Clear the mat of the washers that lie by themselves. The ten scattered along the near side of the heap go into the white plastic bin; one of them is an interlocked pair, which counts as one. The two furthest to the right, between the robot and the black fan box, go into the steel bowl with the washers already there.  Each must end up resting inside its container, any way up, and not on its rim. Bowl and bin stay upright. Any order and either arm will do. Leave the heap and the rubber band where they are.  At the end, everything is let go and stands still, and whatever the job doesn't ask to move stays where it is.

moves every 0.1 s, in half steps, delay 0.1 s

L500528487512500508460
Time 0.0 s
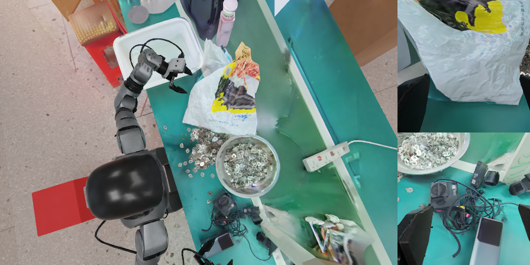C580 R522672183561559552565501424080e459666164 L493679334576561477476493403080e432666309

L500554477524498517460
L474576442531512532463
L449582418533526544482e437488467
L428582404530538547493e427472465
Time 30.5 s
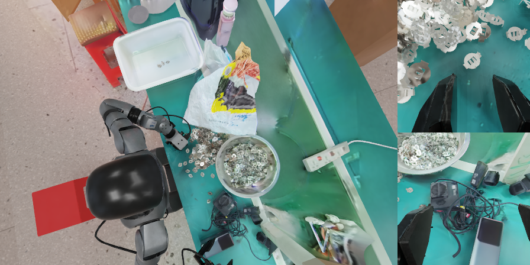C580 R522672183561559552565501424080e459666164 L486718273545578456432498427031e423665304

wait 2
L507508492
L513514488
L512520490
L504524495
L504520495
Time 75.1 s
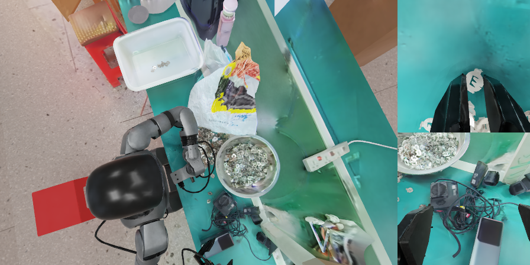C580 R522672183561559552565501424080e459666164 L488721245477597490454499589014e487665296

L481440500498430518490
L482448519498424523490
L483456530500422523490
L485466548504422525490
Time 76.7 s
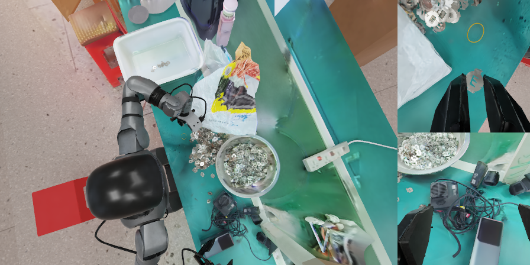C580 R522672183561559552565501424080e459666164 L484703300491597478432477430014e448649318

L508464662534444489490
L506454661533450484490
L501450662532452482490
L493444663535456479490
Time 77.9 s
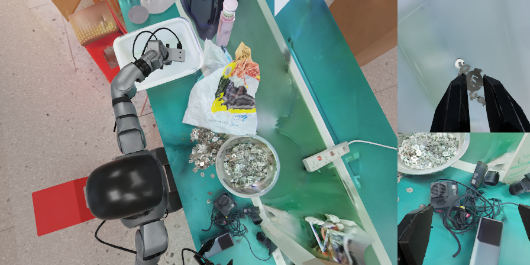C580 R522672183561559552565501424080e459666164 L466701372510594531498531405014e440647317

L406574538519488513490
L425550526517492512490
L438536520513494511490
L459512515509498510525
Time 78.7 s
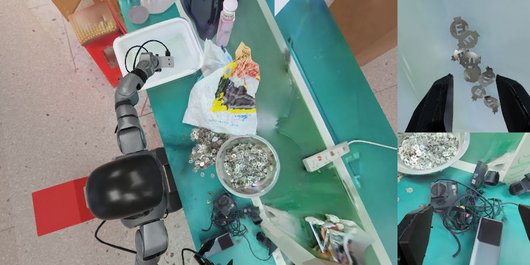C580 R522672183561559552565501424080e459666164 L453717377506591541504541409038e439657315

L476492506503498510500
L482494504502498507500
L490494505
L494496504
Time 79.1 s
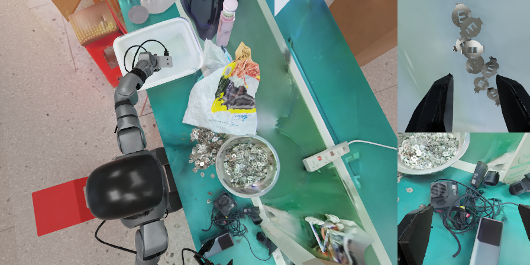C580 R522672183561559552565501424080e459666164 L450716378502591542504541409038e438657315

hold
hold
hold
hold
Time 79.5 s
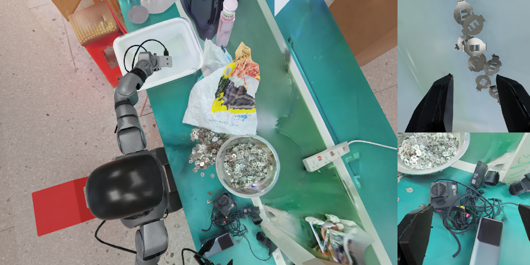C580 R522672183561559552565501424080e459666164 L450716378501591542503542409038e438657315

L518474504501504490490
L538448507502506482490
L577420500499510466494
L610408490497514456500
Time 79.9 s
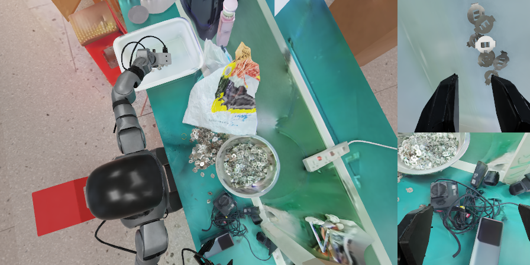C580 R522672183561559552565501424080e459666164 L452710380506590543503543410028e437653315

L627406471493518455500
L636410457490520456500
L636424436486522461500
L633432425484524462500
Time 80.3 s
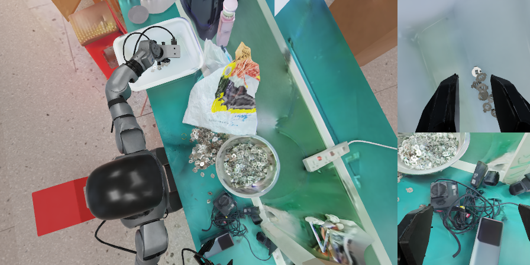C580 R522672183561559552565501424080e459666164 L471695375530587538502539408028e435646316

L624450404479526469500
L618460391478528473500
L606470376476530479500
L597476371477530481500
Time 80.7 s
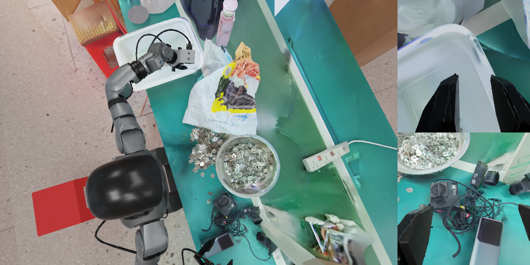C580 R522672183561559552565501424080e459666164 L492687359549585521493528404028e436644316

L583482362476530485500
L575486357475530487500
L558490349476530491500
L549490345477530494500
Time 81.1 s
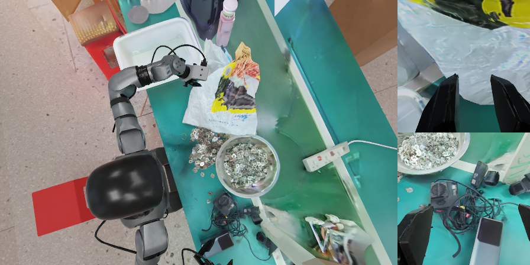C580 R522672183561559552565501424080e459666164 L507684335558581500477517404028e439644317

L533492342478532496500
L521494340477532498500
L506500336476532502500e530528504
L494504334475532504500e541538504
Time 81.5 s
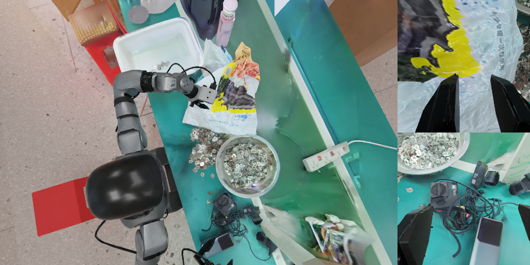C580 R522672183561559552565501424080e459666164 L515681309559578480460508409028e443645318

L478518335477534511500
L471526339480536514500
L469544342484538520500
L467558348487540523500
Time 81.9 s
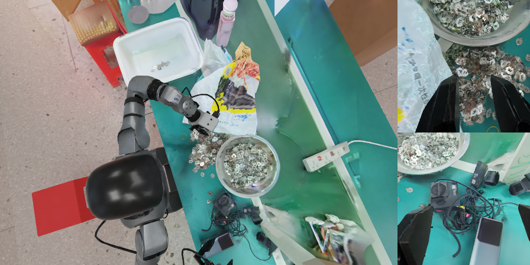C580 R522672183561559552565501424080e459666164 L514683281552576460443496418028e454652317

L467580361501542528500
L472594371510542527500
L475610393526542522500
L479620412536542517500e593532423
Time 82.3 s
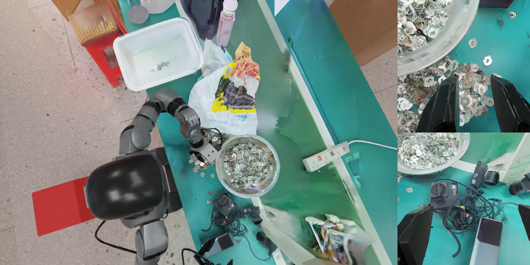C580 R522672183561559552565501424080e459666164 L510696255529581449425486435028e471662310

L483604441542540507500e577510432
L484588460540538502500
L483560475530530500500
L491536484522524497500
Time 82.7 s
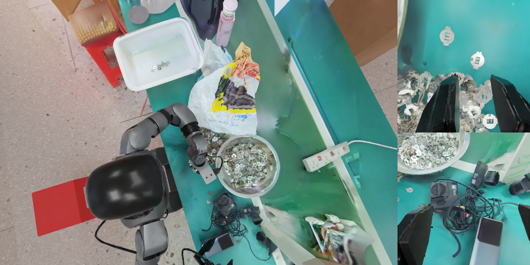C580 R522672183561559552565501424080e459666164 L506714246514593465413495451028e484666299

L496512492511516498500e521486484
L500498489503510497500e515484493
L499492485496506499500
L496492482496504501500
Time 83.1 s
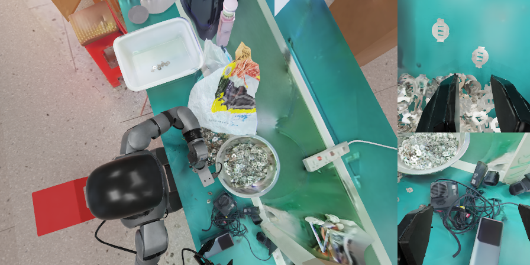C580 R522672183561559552565501424080e459666164 L506718246512595473410499457028e487665296

L500490483496504499500
L500488483496506499500
L499490485496504499500
L499494491
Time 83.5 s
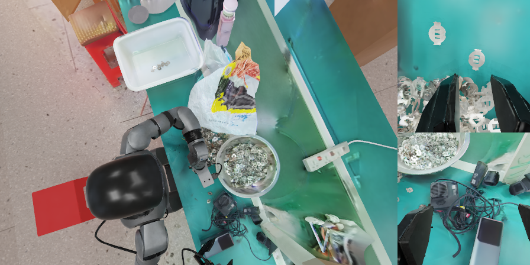C580 R522672183561559552565501424080e459666164 L506718245512595472409499458028e487665295

L500496494
hold
hold
hold
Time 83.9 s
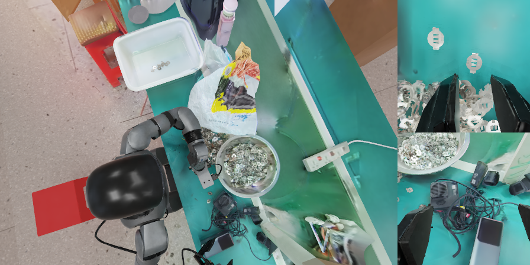C580 R522672183561559552565501424080e459666164 L506717244512595471409499459028e488665295

L502510494
L501520490
L504526489
L503526492
L502522494
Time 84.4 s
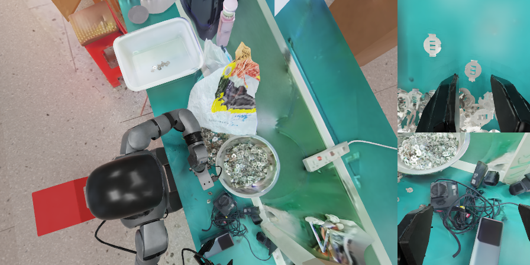C580 R522672183561559552565501424080e459666164 L506720242512595471409499459028e488666294

L502520494e504498495
L501514498e505496498
L497514503
L492516504
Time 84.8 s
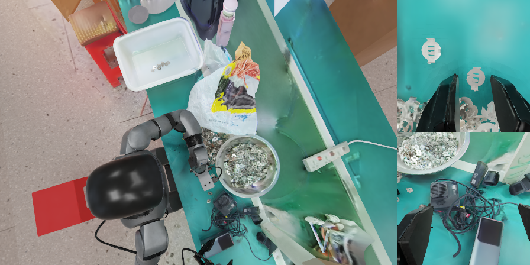C580 R522672183561559552565501424080e459666164 L507722242513595471409500459028e488666293

L495512502
L498510506500500500473
L495510507502500501473
L494510506501500503485
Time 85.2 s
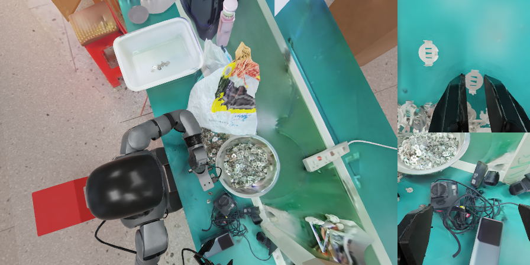C580 R522672183561559552565501424080e459666164 L507723241513594470409499459016e488666293

L494510506504500501485
L494510506504500501485
L494510506
L491510507
L493510508
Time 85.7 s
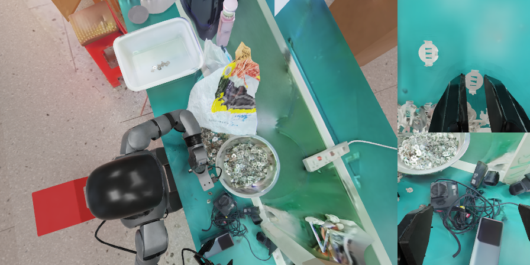C580 R522672183561559552565501424080e459666164 L507723241513594470409499459016e488666293

L492510506
L492510506
L485480495498502506490
L481452482495504509490
L466404471481514512490
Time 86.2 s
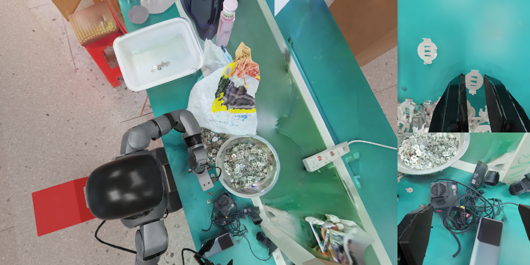C580 R522672183561559552565501424080e459666164 L506721241512595470409498459016e488665293

L461374471473520511490
L444360491463526508490
L433360508457530506490
L429374543461520503490e427434597
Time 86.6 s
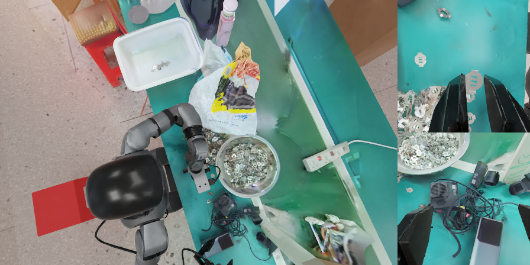C580 R522672183561559552565501424080e459666164 L499701239502589454405487470016e487657299

L432384565463512502490e387434602
L445418593479486505490
L463446610492466506490
L493480627508450507490
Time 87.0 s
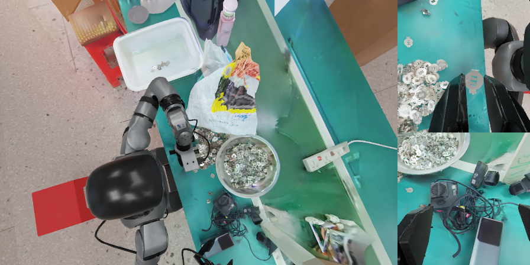C580 R522672183561559552565501424080e459666164 L488684254500580440408477469016e467645315

L516500633519446507490
L532516635523444508490
L539524641524440511490
L528530646522436510490
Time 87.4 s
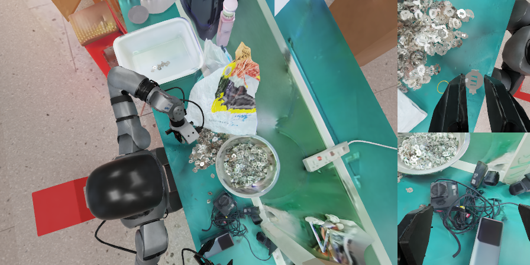C580 R522672183561559552565501424080e459666164 L488686278511587452426475437016e444630315

L519534655523434513490
L503528663526434509490
L498522665527434508490
L484510669530436504490
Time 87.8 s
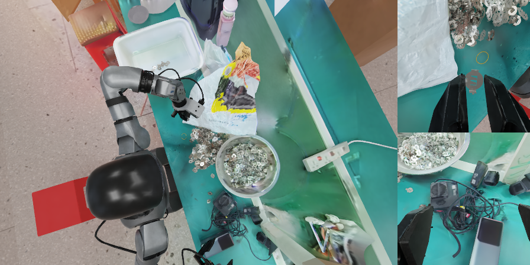C580 R522672183561559552565501424080e459666164 L490691303519594470457481412016e442626313

L480502669532440501490
L467492669532444499490
L460484671535448498490
L446478668537452498490
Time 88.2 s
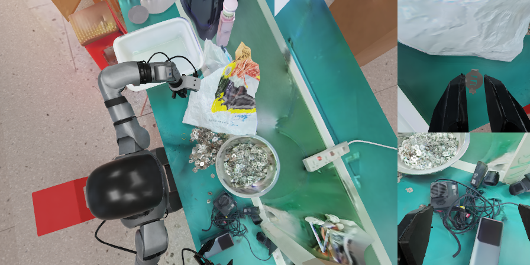C580 R522672183561559552565501424080e459666164 L487692330525597493490496401016e441625313

L437474664539454499490
L419486654537458503490
L405498647537460505490
L388528623531466509490
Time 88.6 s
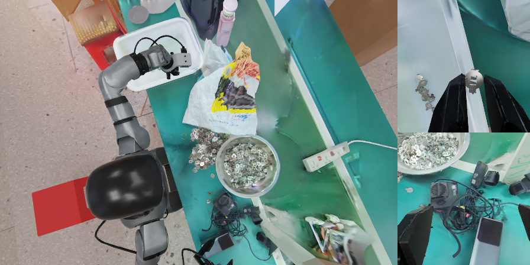C580 R522672183561559552565501424080e459666164 L478690356525595518515515402016e441627313

L379548605526472509490
L381570578522476510490
L382580562519480511490
L395572545517484511490
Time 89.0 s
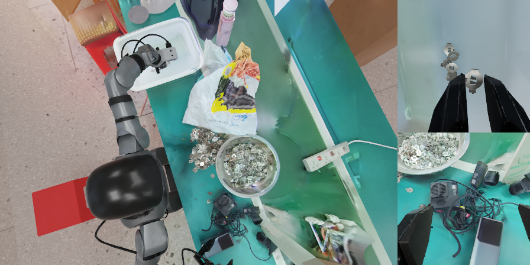C580 R522672183561559552565501424080e459666164 L460704369517594531528525407016e442634316

L406558538517486511490
L426532535517490511490
L440516532517492511490
L456494529514496509523
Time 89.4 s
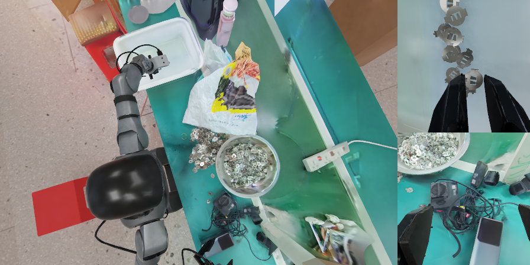C580 R522672183561559552565501424080e459666164 L449718371512593535533530410016e442644317

L467486522510496508523
L473480522510498508517
L474482518508498507500
L474482518508498507500
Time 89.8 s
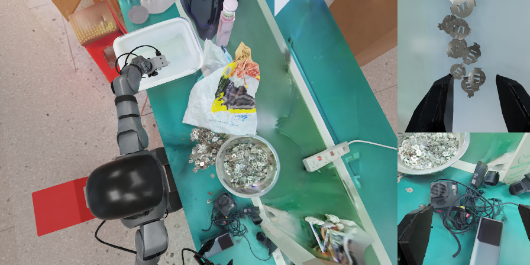C580 R522672183561559552565501424080e459666164 L447719373511592538534532412038e442646317

L475482517508498507500
L480484514506498506500
L488490510
L492494506
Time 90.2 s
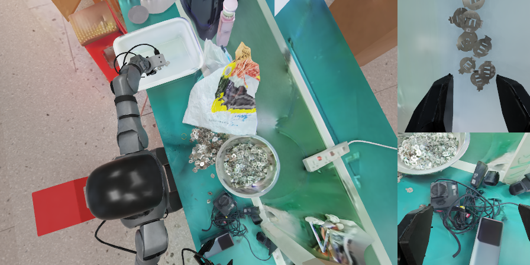C580 R522672183561559552565501424080e459666164 L445717374508591540534535413038e442645317

L495496502
hold
hold
hold
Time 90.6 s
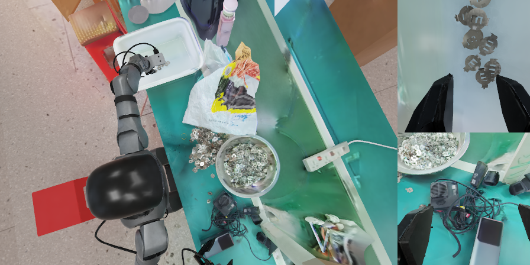C580 R522672183561559552565501424080e459666164 L444716375508591541534536413038e442645317

hold
L521478506496510505492
L543454511492518510492
L574430507489528513495
L587418501486532516500
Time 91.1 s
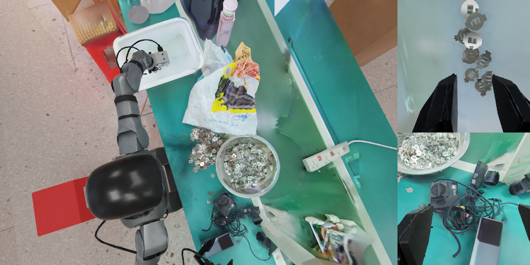C580 R522672183561559552565501424080e459666164 L451711376509592537526534410030e444643318

L597414484485534518500
L599418472483532517500
L599426448483532517500
L602434435484534515500
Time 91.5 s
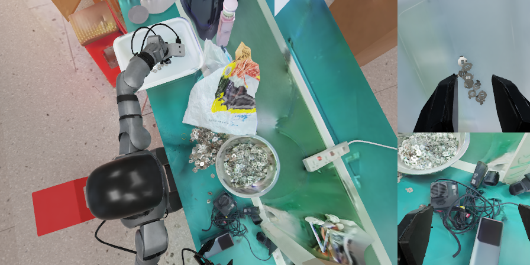C580 R522672183561559552565501424080e459666164 L470696373510596526505526404030e449638318

L601456407481538517500
L602472392479538516500
L596486373478542515500
L592490367479542512500
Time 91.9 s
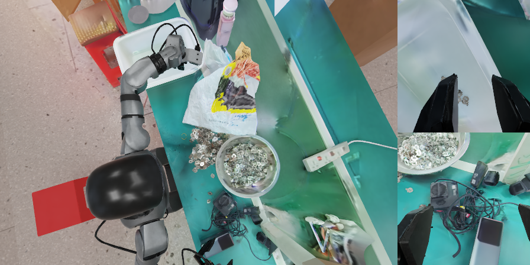C580 R522672183561559552565501424080e459666164 L487688357504599512483513402030e453637318

L578494358480542508500
L572496352482544504500
L562496346478546501500
L555496341477548498500
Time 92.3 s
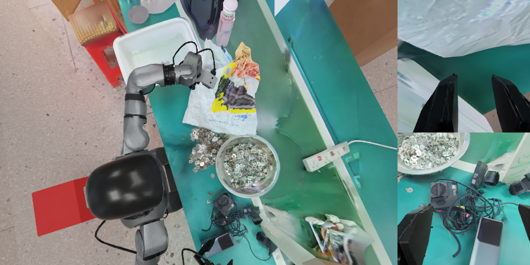C580 R522672183561559552565501424080e459666164 L498689333497600499460498408030e459637318

L544496335474552495500
L539496333474554491500
L530502334473558486500
L523510334470560483500
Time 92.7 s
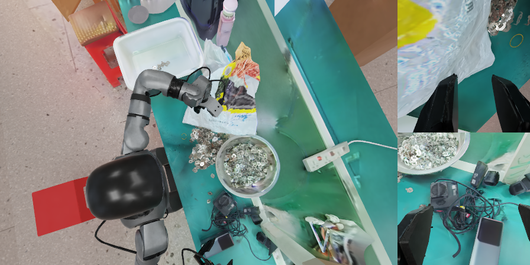C580 R522672183561559552565501424080e459666164 L503692306494599485437485424030e464640317

L519524339468556476500
L520532344468550470500
L521538346465536462500e523604472
L524540349462522457500e509616463
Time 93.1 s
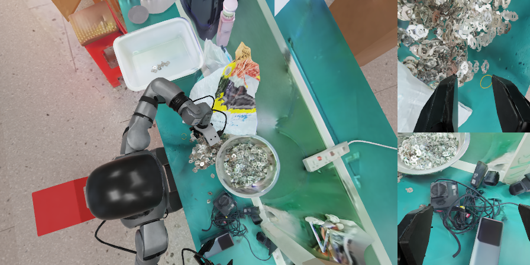C580 R522672183561559552565501424080e459666164 L503701279494595469417478449030e470651314

L536536358462496446500
L547530364463478442500
L556522386469458444500
L569518414478444450500
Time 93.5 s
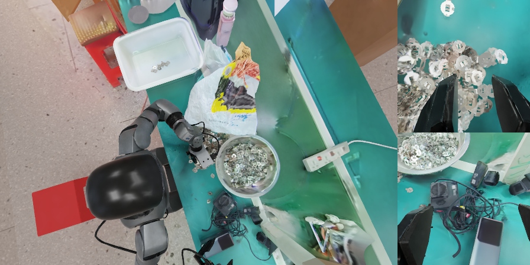C580 R522672183561559552565501424080e459666164 L504713254515585449415485450030e466674304

L566510445487442459500
L558508468494446468500
L544500484497460478500
L533492484498472482500
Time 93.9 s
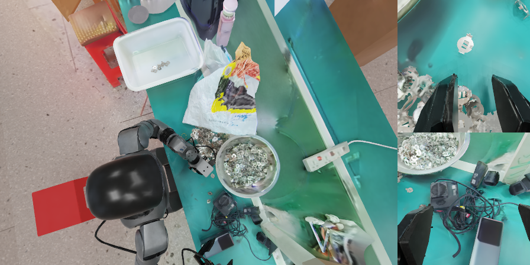C580 R522672183561559552565501424080e459666164 L511720245546577456434496425030e457687290

L524484487497486486500
L516480485495496490500
L512476485495500490500
L510476484494500492500
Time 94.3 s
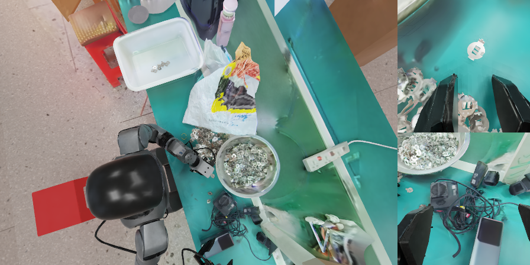C580 R522672183561559552565501424080e459666164 L513721245552576462441499419030e454689286

L510476484493502491500
L511476483492502493500
L509478486494502494500
L507484492496500494500
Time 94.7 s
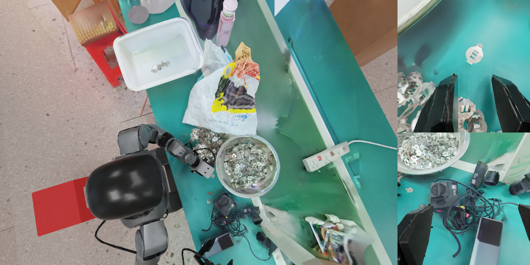C580 R522672183561559552565501424080e459666164 L514720244554575460441499419030e454689286

L506492496
L505496498
hold
hold
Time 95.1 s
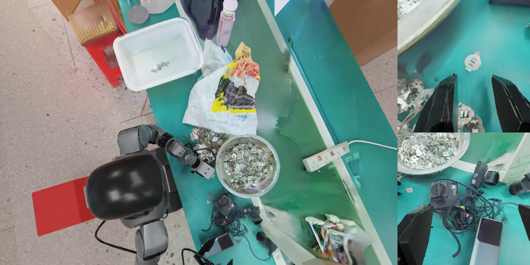C580 R522672183561559552565501424080e459666164 L515719244555573459441500419030e455689286

hold
L508508494
L512516490
L513518488
L512516490
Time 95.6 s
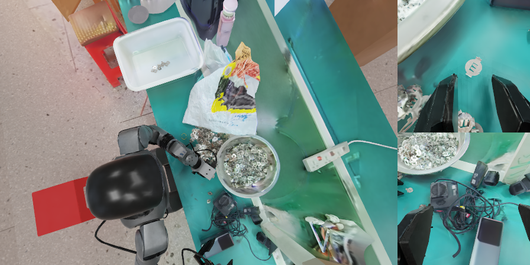C580 R522672183561559552565501424080e459666164 L516720242555573459441499419030e456689285

L512514491
L510514491
L505510493
L501510496
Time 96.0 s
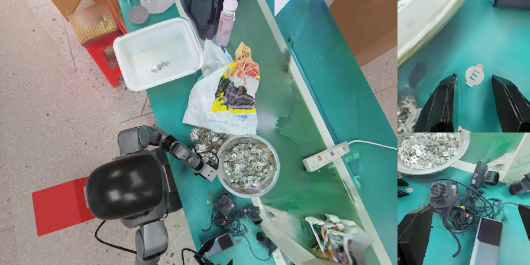C580 R522672183561559552565501424080e459666164 L518722241555573460442499419030e457690284

L497512501
L495512502502502501470
L492512504503502503470
L490512503502500505485
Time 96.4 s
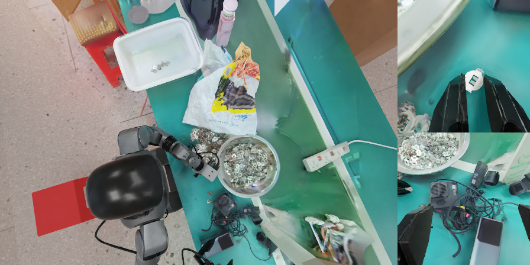C580 R522672183561559552565501424080e459666164 L519722240557571459441500419016e457690284

L490512503502500505485
L490512503502500505485
L490512503
L492512504
L492510504
L492510504
L492510504
L480480497490502503490
L469450491477504498490
L434418493454510503490
